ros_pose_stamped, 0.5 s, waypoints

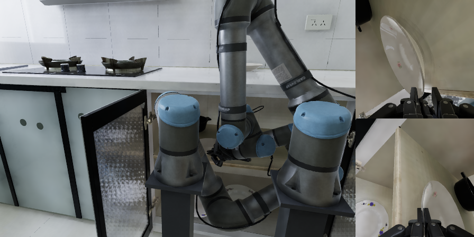R 341 109 398, 59 67 -45, 66 -9 74, 4. L 352 29 409, 20 85 -49, -48 -35 -80, 27. Camera -577 49 863, 93 21 -31, 23 -97 0
right_pose: {position: {x: 0.3414, y: 0.1088, z: 0.3979}, orientation: {x: 0.520, y: 0.672, z: 0.526, w: 0.035}}
right_gripper: {position: 0.0043}
left_pose: {position: {x: 0.3520, y: 0.0287, z: 0.4094}, orientation: {x: -0.820, y: 0.268, z: 0.042, w: 0.503}}
left_gripper: {position: 0.0268}

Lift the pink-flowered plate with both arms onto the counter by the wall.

right_pose: {position: {x: 0.3414, y: 0.1089, z: 0.3978}, orientation: {x: 0.521, y: 0.672, z: 0.526, w: 0.035}}
right_gripper: {position: 0.0000}
left_pose: {position: {x: 0.3664, y: 0.0473, z: 0.3994}, orientation: {x: -0.821, y: 0.267, z: 0.043, w: 0.503}}
left_gripper: {position: 0.0192}
